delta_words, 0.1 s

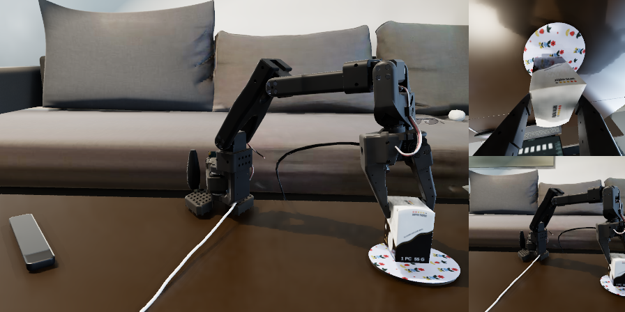R 194 166 428, 10 99 -10, 99 -11 -11, 37. Camera 240, 0 24 97, 100 0 0

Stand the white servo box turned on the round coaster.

R right 7 down 1 away 5 ccw 2 close 7
